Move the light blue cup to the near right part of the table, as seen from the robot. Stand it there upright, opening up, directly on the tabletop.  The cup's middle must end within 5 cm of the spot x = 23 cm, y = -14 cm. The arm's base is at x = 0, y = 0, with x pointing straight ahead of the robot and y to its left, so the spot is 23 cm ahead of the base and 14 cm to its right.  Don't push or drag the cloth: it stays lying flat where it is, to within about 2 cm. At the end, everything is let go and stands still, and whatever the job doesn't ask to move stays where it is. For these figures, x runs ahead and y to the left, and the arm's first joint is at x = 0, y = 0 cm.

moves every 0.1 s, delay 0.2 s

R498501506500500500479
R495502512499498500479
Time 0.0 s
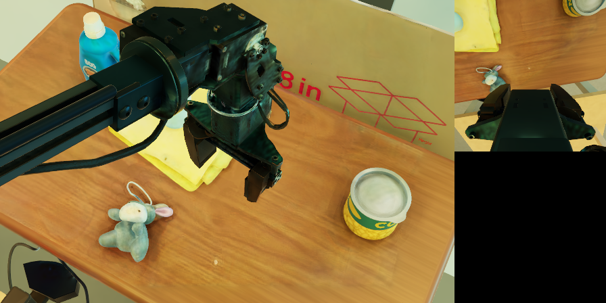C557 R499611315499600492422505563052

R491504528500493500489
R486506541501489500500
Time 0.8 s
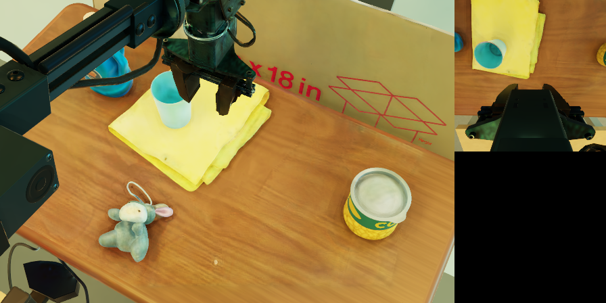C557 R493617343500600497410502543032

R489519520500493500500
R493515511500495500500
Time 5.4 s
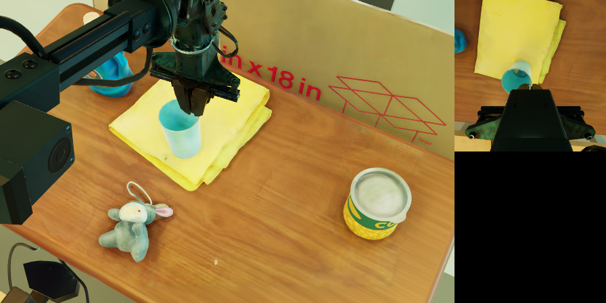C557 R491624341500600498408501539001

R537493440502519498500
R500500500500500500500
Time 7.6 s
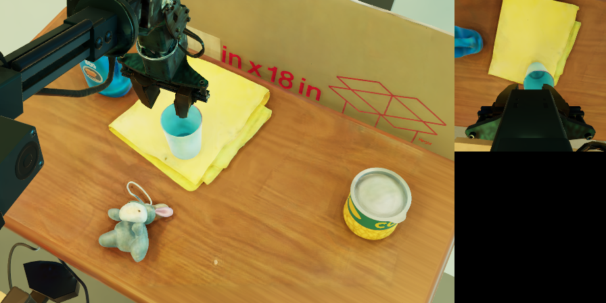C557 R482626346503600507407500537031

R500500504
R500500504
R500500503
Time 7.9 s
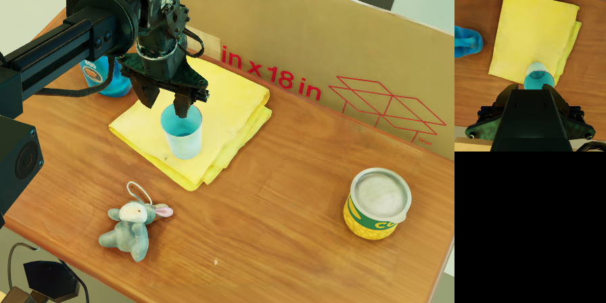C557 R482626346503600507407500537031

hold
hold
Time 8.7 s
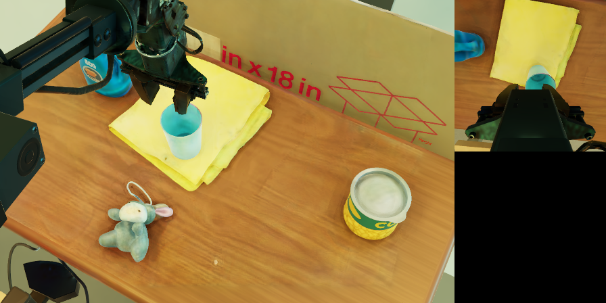C557 R482626347503600508407500538031

R496508497
R496509496
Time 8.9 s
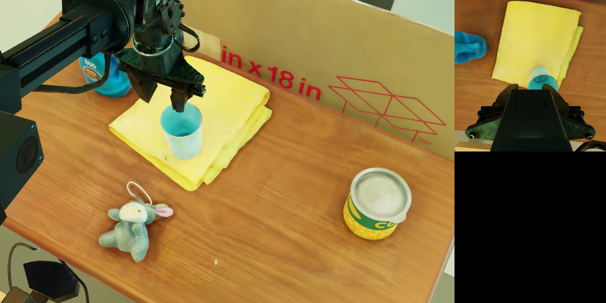C557 R481626348504600509407500538031

R496510496
R497510497
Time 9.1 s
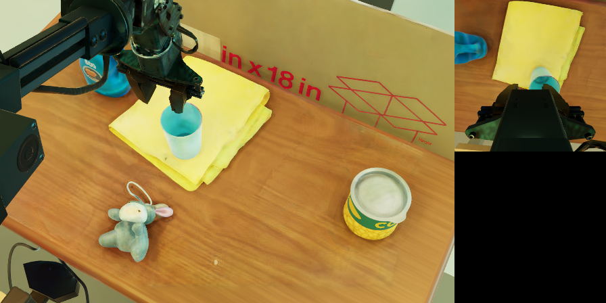C557 R480627348504599509407500538031

R498509496
R498509496
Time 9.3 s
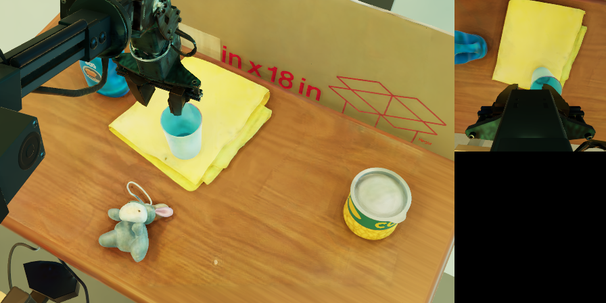C557 R480628348504599510407500538031

R498510496498499501500
R499509496
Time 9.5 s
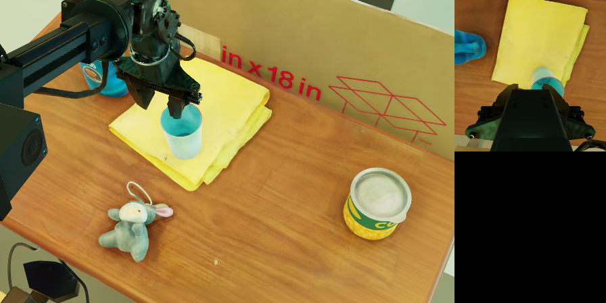C557 R480629348504599509407500538031

R499510496
R499510496
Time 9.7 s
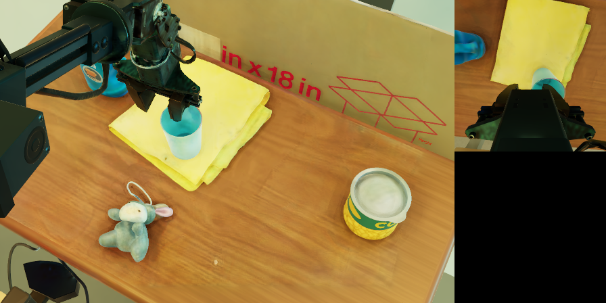C557 R480631348504600509407500538031

R498510496
R499510496
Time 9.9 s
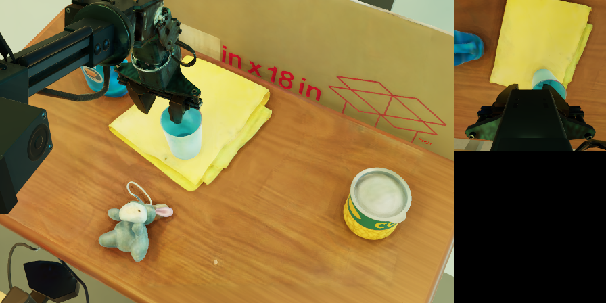C557 R480632348504600509407500538031

R498510496
R498509495
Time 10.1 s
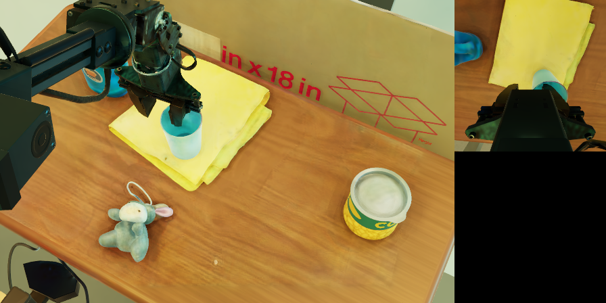C557 R480633348504600509407500538031

R499506496498499501469
R499503496498499501469
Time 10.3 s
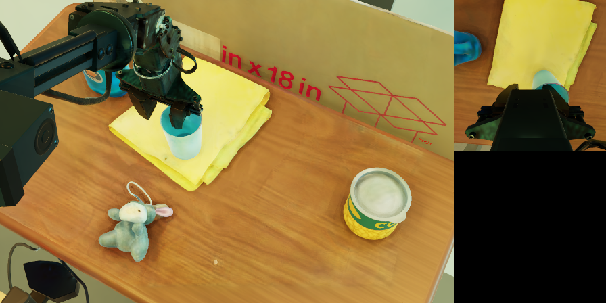C557 R480635348504600509407500538031

R499502496499500501483
R499502497499500501494
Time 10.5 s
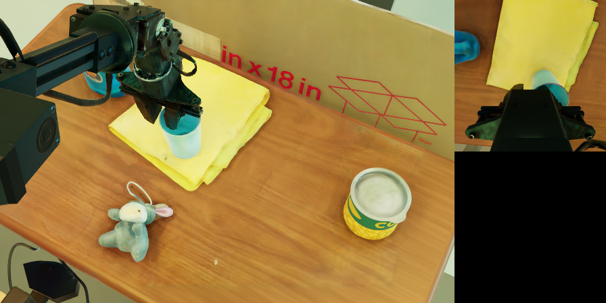C557 R480635348503600509407500538012

R499502497499499501495
R499502496498499501495
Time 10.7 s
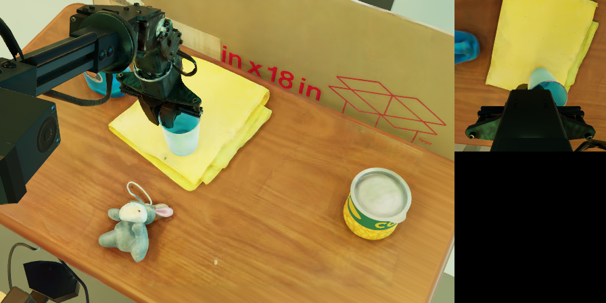C557 R480635348504600509407500538006

R499502497
R500502498
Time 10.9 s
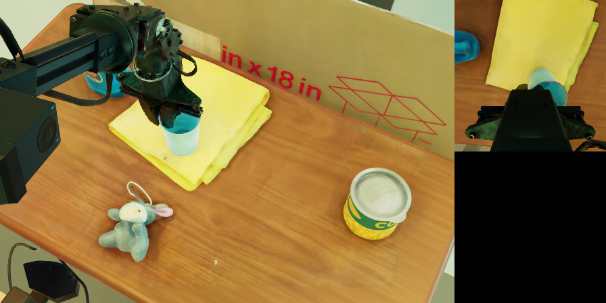C557 R480635348504600509407500537006

hold
hold
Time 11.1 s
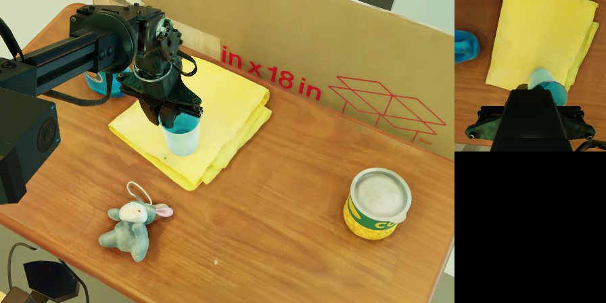C557 R480635348503600509407500537006

R500494498
R501487498
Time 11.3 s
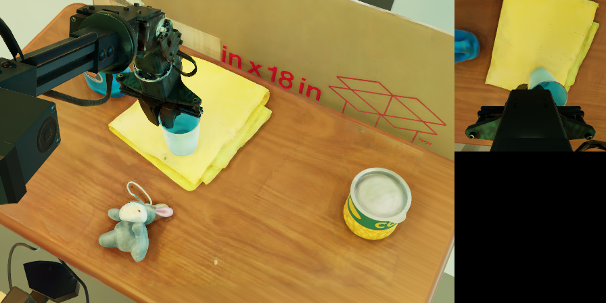C557 R480635348503600508407500537006

R506474490500504500495
R512462484501506500495
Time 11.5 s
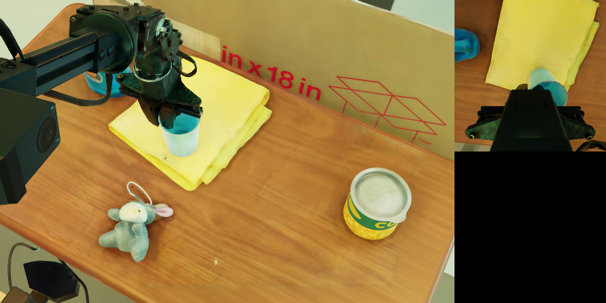C557 R480635347503600507407500536006

R524460472502510499495
R533466461502514499495
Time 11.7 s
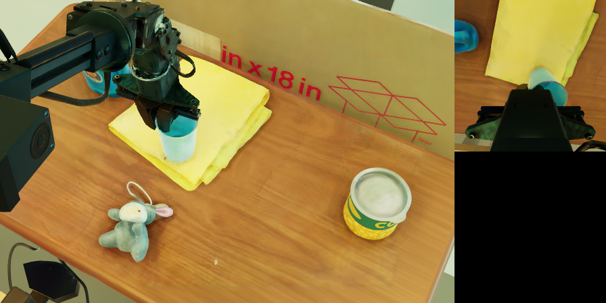C557 R480632344502600504407500537006

R536477453501517500495
R537484450501517500495
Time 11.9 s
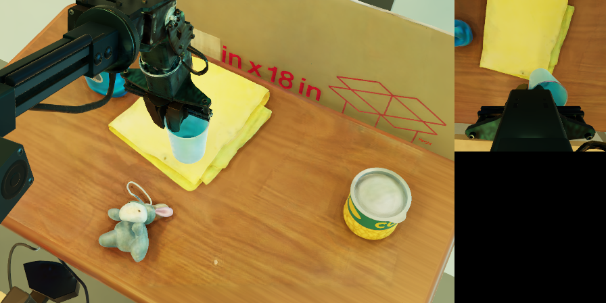C557 R485625338502600503410501543006

R537494449500517500495
R537500449500518500495
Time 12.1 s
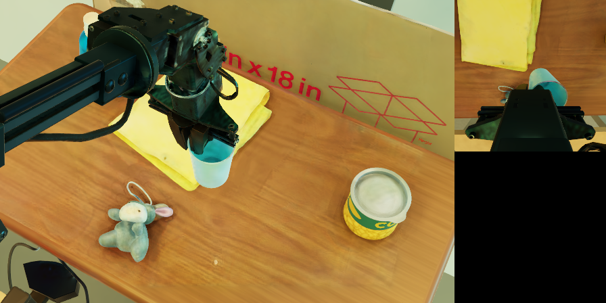C557 R492622328502600502415501552006

R534510454501516500495
R530516459501513499495
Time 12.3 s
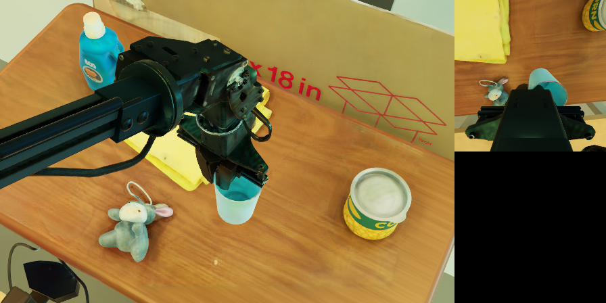C557 R498622318501600500421501561006

R521520472501509499495
R514521482500507500495
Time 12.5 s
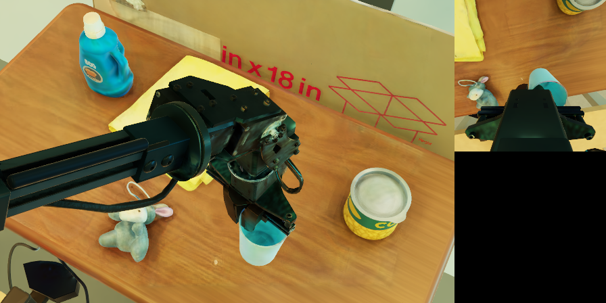C557 R504625309501600500426501568006

R508519491500504501495
R505515496
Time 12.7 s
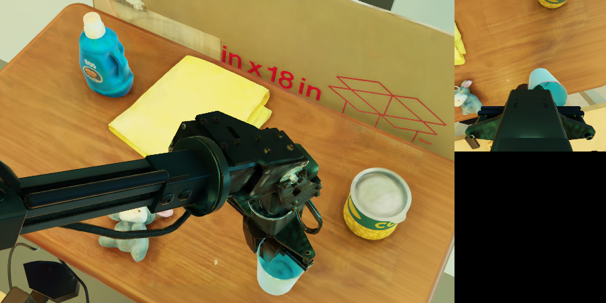C557 R508629303502600500430501572006

R503511499
R502507500
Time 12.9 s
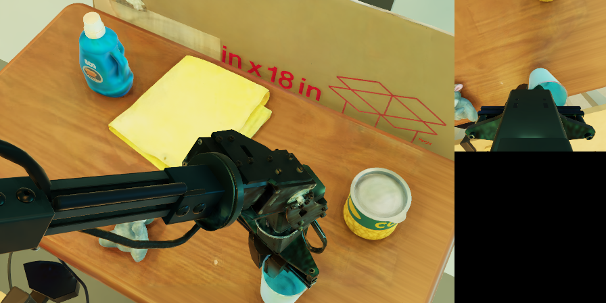C557 R509633302501600500431501573006

R503503501
R503500501
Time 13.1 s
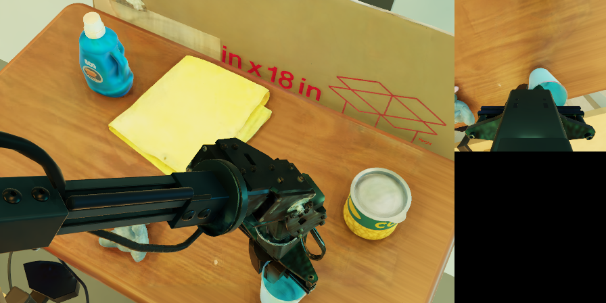C557 R509635301501600499432501573006

R503499501
R503498501
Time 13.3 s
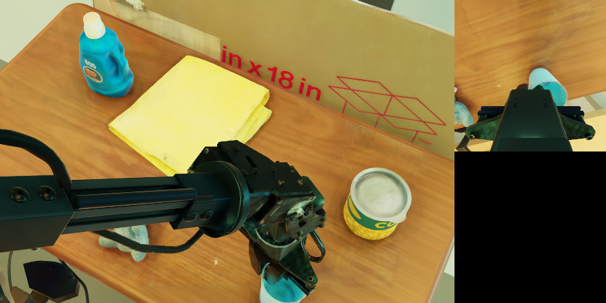C557 R509636301500600499432501573006

R503498501
R503498501
R503499501
R502499501
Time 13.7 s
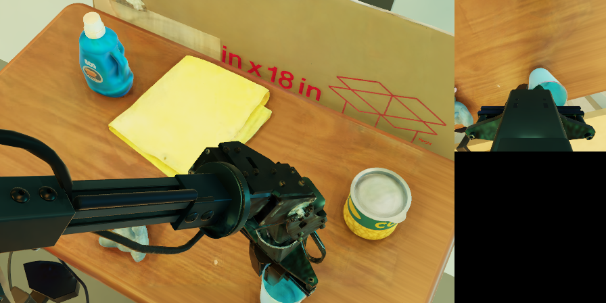C557 R509636301500600500432501573006

hold
hold
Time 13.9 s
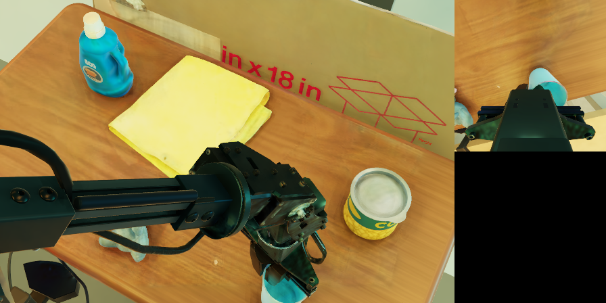C557 R509636301501600500432501573006

hold
R501502500
R501504500
R500507500
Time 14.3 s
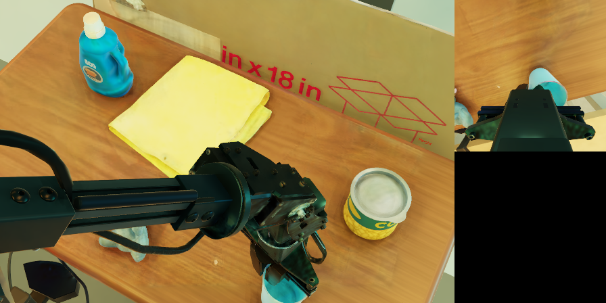C557 R509636301501600500432501573006

R499508500
R498508499
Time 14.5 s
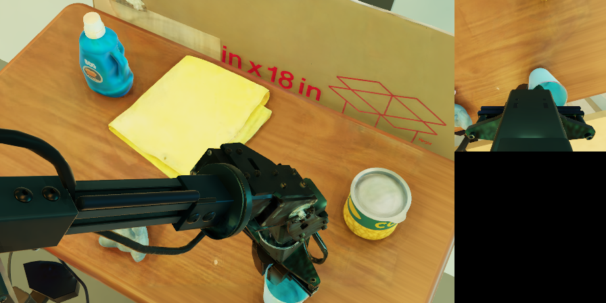C557 R510636302502600501432501573006

R500500500
R500500500500500500495
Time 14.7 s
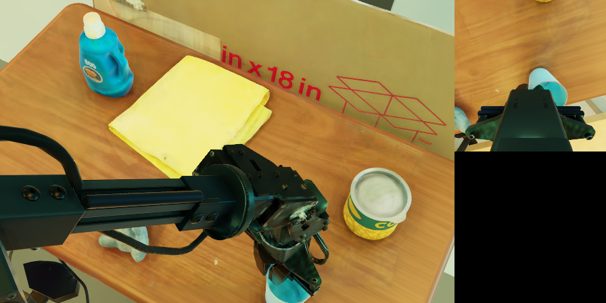C557 R510637302502600501432501573006

hold
hold
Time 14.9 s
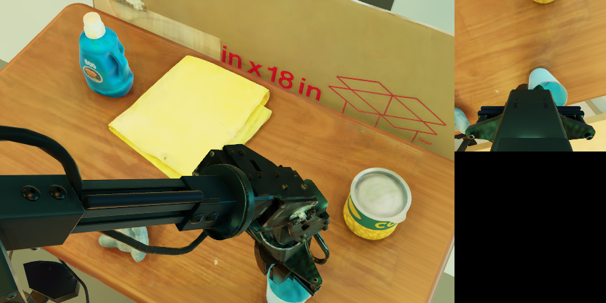C557 R511637302503600501432501573006

R499501499500500500526
R499501499500500500526
R499502499500500501518
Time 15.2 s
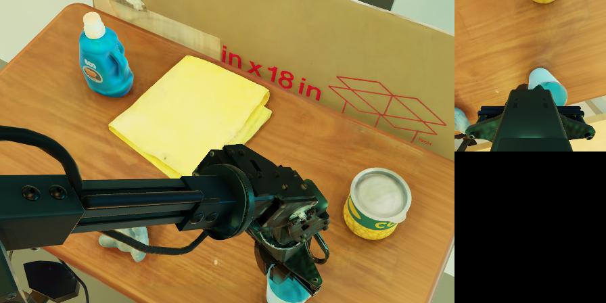C557 R511637302503600501432501573009

hold
hold
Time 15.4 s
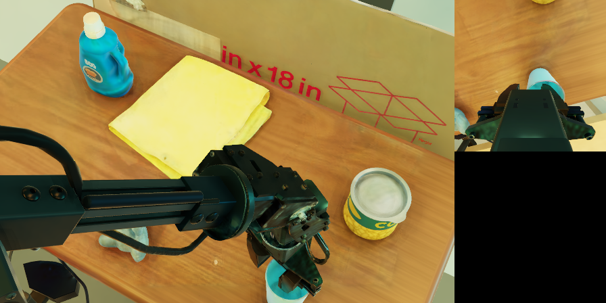C557 R511637302503600501432501573029

hold
hold
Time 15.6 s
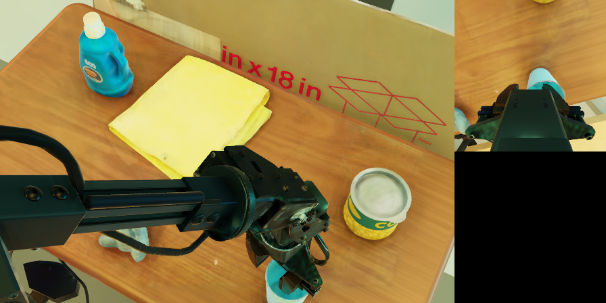C557 R511637302502600501432501573030

R500492500
R500484500
R501471501500500499521
R503458502501500498521
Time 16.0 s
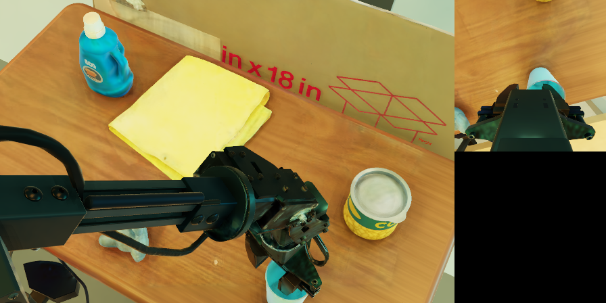C557 R510637301501600501432500573030

R505463502501500497512
R504474502501500497500
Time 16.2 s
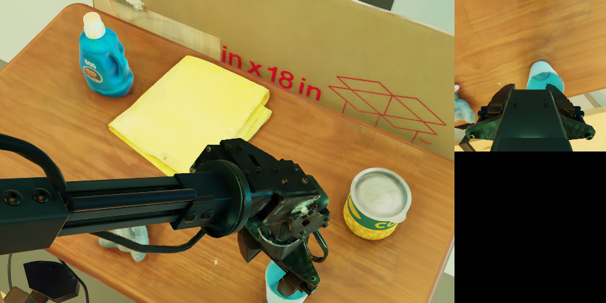C557 R509632301499600500432500573045

R503486501
R502491501
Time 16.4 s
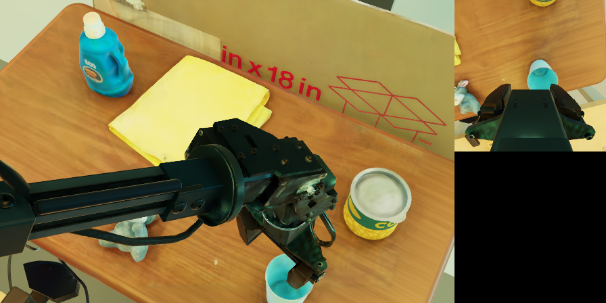C557 R510626302500600500432500573051

R501494500
R502494501
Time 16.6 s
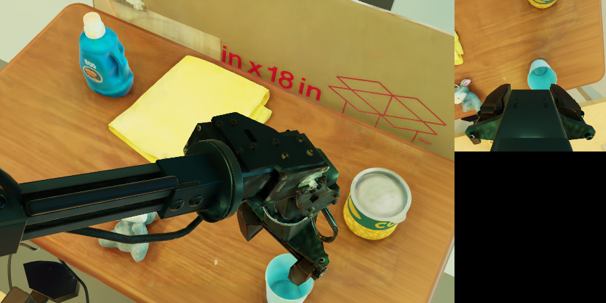C557 R510625302500600501432500573051

R502494500
R502494501
R501496501
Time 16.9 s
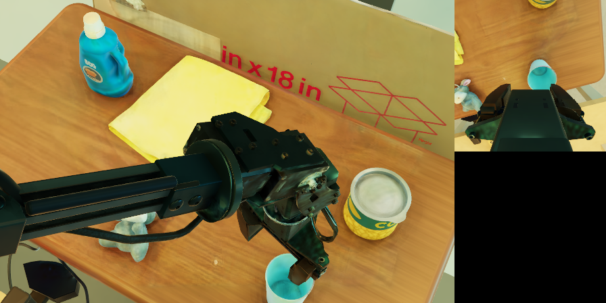C557 R510625302500600501432500573051

R501498500
hold
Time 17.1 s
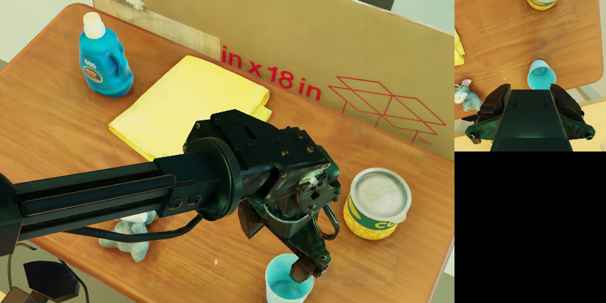C557 R510624302501600501432500573051

hold
hold
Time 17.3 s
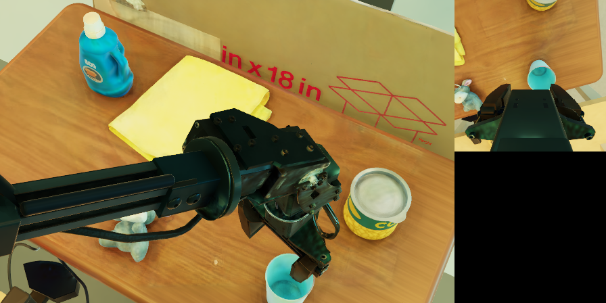C557 R510624302501600501432500573051

hold
hold
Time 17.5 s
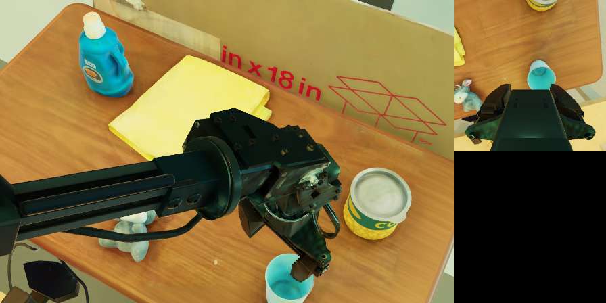C557 R510624302501600501432500573051

hold
hold
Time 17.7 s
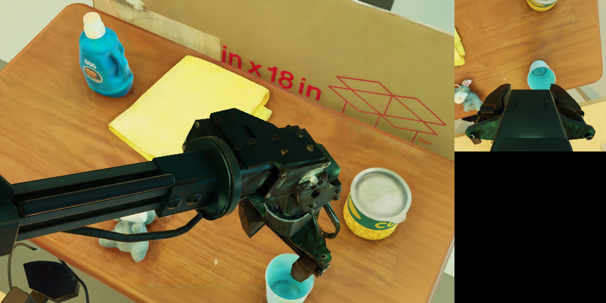C557 R510623302501600501432500573051

hold
hold
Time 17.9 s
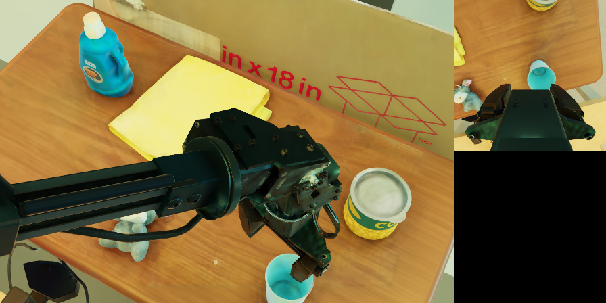C557 R510623302501600501432500573051

hold
hold
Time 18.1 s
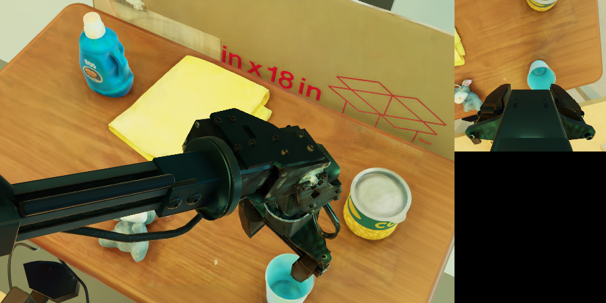C557 R510623302501600501432500573051

hold
hold
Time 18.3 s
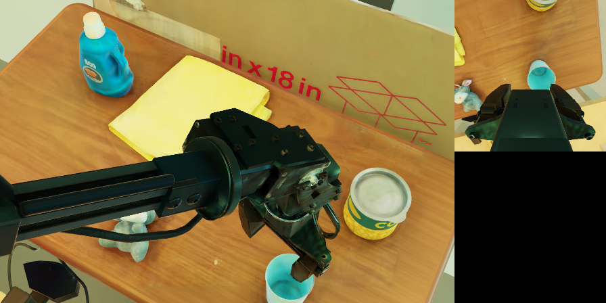C557 R510623302501600501432500573051

done
